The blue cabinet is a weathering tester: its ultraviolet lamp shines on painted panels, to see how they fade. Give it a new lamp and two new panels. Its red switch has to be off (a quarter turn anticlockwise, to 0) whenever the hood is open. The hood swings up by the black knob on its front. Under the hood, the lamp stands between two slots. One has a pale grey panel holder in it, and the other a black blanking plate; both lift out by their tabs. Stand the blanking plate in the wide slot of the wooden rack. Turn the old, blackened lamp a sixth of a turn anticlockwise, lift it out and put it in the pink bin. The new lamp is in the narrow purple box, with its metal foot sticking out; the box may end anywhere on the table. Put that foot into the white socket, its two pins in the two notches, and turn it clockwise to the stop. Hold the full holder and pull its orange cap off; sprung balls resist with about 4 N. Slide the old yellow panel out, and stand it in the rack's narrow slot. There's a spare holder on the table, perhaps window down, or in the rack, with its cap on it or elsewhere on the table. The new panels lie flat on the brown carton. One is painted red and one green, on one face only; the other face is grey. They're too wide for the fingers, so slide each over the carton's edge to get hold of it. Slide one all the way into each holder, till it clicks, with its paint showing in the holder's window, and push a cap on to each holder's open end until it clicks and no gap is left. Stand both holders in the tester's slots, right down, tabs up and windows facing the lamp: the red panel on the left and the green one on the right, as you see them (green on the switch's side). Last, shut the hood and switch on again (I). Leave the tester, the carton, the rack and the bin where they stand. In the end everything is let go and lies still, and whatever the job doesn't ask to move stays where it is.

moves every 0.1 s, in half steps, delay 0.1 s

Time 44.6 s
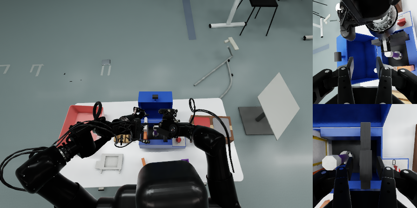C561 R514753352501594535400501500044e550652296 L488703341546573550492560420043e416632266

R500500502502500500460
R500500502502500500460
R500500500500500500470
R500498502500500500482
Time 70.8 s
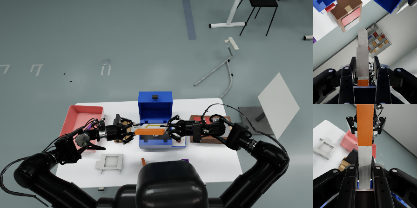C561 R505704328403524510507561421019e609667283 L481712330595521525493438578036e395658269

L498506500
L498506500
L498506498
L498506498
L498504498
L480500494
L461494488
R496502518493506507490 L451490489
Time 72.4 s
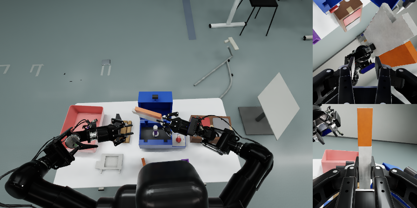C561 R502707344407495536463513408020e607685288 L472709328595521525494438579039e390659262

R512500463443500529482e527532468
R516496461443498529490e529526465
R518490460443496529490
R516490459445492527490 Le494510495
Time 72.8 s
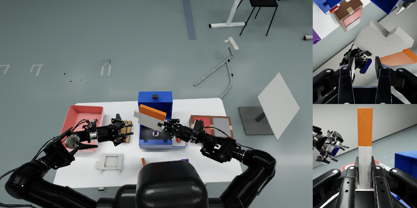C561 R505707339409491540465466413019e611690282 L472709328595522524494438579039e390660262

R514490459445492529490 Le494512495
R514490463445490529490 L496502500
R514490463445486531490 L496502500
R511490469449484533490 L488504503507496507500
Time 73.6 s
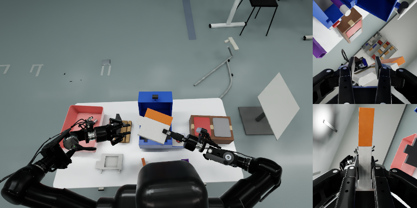C561 R509706328409479535508406466019e615694275 L467711330590532530504427568039e388660257

R483504486450482539490 L490432545551510533500
R475508486452482540490 L519426532549520533505
R469514487454482538490 L543436516545526534505
R473512489465486529490 L566472508535530531500
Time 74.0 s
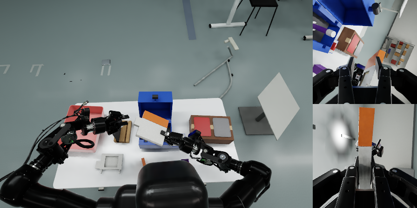C561 R505709326412467533536407503019e611706274 L467701337584543534530412537041e389657257

R481508490476490522490 L578504507525530529500
R493502493489494511490e486540479 L564522508512518517500e525502553
R498500496498498504490e494532473 L547522512504506504500e516510540
R502496500 L519522508
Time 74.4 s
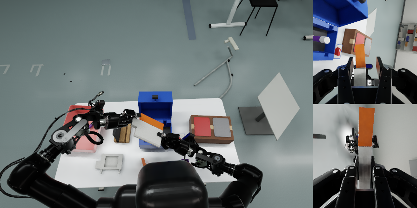C561 R501711324414462533546413519019e607715273 L480701339581551529548414517043e394654266

R500498496 L506508503
R499498494
R500498496
R500498496
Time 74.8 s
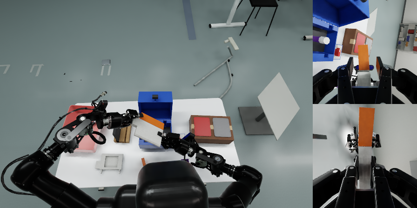C561 R501711325414461533546413518019e607717271 L482702340581551528548414517043e395655268

R498498496
R498498496
R501498494
R500498496
R500498496
R500498496
R500498496
R500498496
R500498496
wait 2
L493494491502494502500
L487488485504488504500
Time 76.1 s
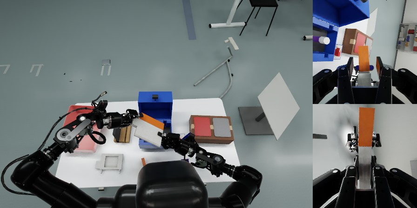C561 R501711324414461533546413518019e607717271 L481702340580552529549414518043e395655267

L491488487504492502500
L496494496
L498498500
hold
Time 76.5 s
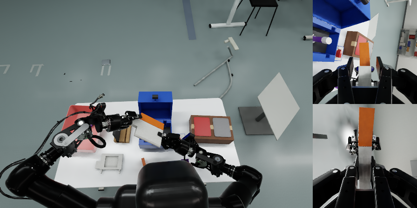C561 R501710324414461533547413518019e607717271 L480701338578553533549415519043e393655264

hold
L506502505
L513508507
L523516510
L525518512
L523516510
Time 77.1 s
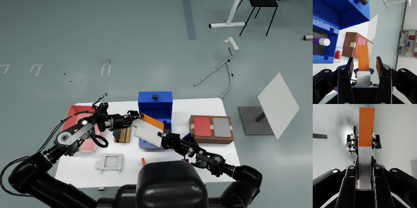C561 R501710324414461533547414519019e607717271 L483703340578552534549415518043e395654267

L519514510
L512508505
L508504499
L507502495500502502460
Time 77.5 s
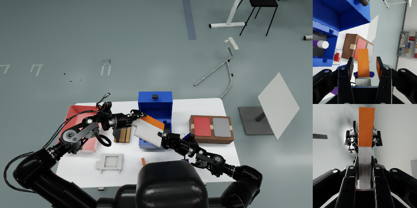C561 R501710324414461533547414519019e607717271 L486705342578552534549415519043e397655270

L507502495500502502460
L507502495500502500470
L507500493500502500480
L507500493500502500480
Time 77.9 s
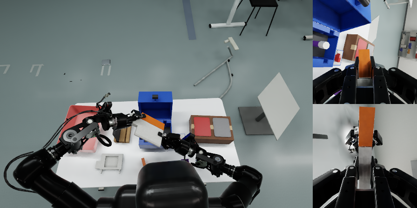C561 R501710324414461533547414518019e607717271 L485705342577553535550415519021e397654270

L507500493498502498480
L507500493
L507500493
L507500493
L507500493
L507500493
L507500493
L507500493
L507500493
L510502503
L511506513
L512510523
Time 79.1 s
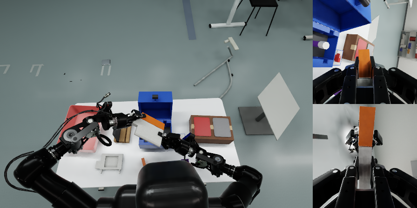C561 R502710325414461534547414518020e607717271 L486706343578553534549415519021e397655271

R496500496e492526477 L509510527
R494498495e491534471 L510516541
R496496496 L511520557
R497498494 L499540552485492491490
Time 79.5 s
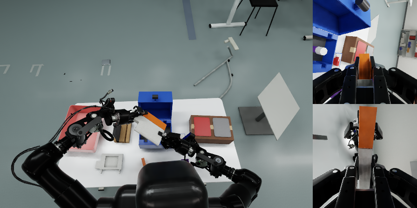C561 R502711325414461534547413518020e606720267 L488708350578553533549415519021e401656276

R495498491 L486556543468484481490
R498494498491496507490e488526477 L481578514456476478490
R504486502481494514490e485532472 L479594492450470479490
R511468513467494529490 L494598461445466485490
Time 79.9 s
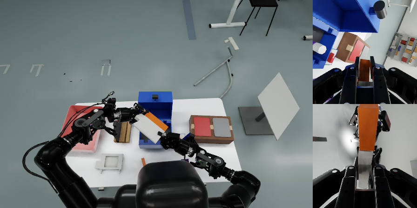C561 R501712325414462535547415524022e605723265 L489718354583547529532416544021e404662282

R514458519458492536478 L510598435443468491490e482530494
R516460522456492540475 L529592410446474493490e486528497
R516466526454492540472 L542586399449478491490
R516474526452492542468 L548578396453482490490
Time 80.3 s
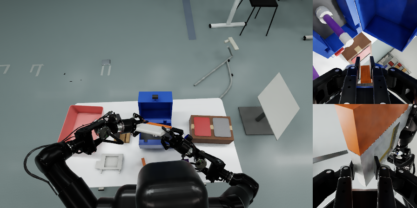C561 R504707328422455543562436546034e604725263 L488734346579552533512435575020e402667282

R514472521454492544462e486514495 L555578389457486488490
R512480519456490544460 L552576396461486490490
R514488519456490542467 L541576411461482492491
R514494519456492544469 L544578416463482492500
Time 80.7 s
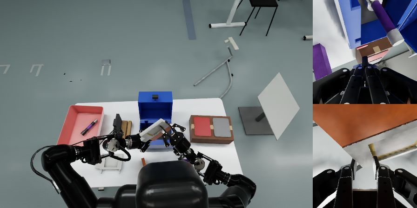C561 R508703334436450558573484567032e602728263 L499751325579555528493464593000e403675284

R512498517458492544470 L548580418465482493500e523576516
R500500500500500500470 L500500500500500500500
R500500500500500500490 L500500500500500500500
R509506513487500511490 L503506508498492500500
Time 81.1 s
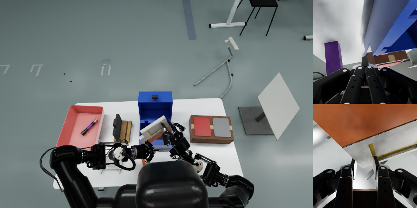C561 R509702336443450565572509569032e600729262 L503759317578557525485478596000e405683286

R500496500495498506490 L510516477494500499500
R496498498
hold
hold
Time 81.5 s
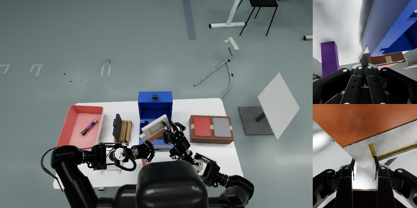C561 R510702337445451567571514569032e600729262 L504761316578557526483479596000e405684286

hold
L494488503497496492514
L485474505496492482509
L469452511495486467519
L459436512492482457513
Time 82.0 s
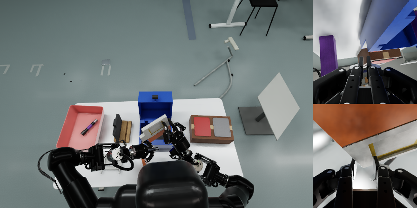C561 R510702337445451567571514569032e600729262 L503756316582549527478483596011e401684283

L441426510492478453523
L433420506493480449517
L428422495495480451517
L427424489496480457509
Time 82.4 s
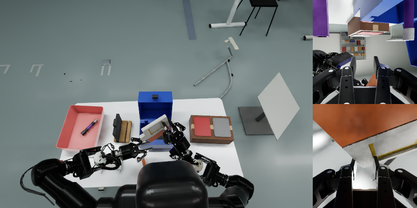C561 R510702337445451567571514569032e600729262 L492739317591519537463499593036e391683270

L433420482498482458505
L440416480500482460500
L461422490500484462500
L482426502501484464500e491514469
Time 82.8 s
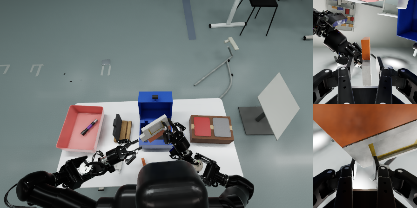C561 R510702337445451567571514569032e600729262 L479721314587491548453514587043e385681259

L509456511502492480500e497524488
L525488516499496494500
L521496512
L510494503
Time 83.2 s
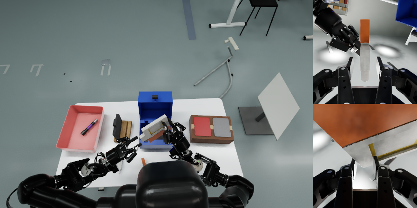C561 R510702337445451567571514569032e600729262 L480714316582481553450520584043e384684257

L502496500
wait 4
L507496507
L517494512
L525494514
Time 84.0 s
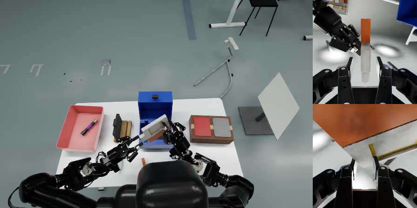C561 R510702337445451567571514569032e600729262 L482713317582480553450520584043e385684258

L529492517
L527492515
L523494514e506524505
L513498507e502520498
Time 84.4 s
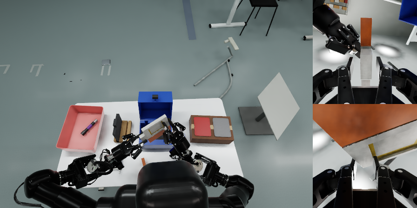C561 R510702337445451567571514569032e600729262 L487712320583480553450519585043e386687261

hold
L500502500498500500460
L500502500498500500460
L500502500500502500470
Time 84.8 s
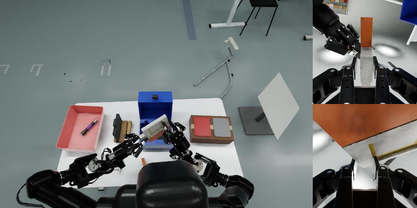C561 R510702337445451567571514569032e600729262 L488712321582480553450520585025e387689261

L500500500500502500481
L500500500500500500481
L500500500500500500481
hold
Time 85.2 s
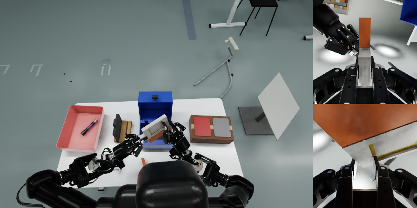C561 R510702337445451567571514569031e600729262 L488712321583480553451520585019e387689261

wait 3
R500500500500500500520
R500500500500500500520
R500500500500500500517
hold
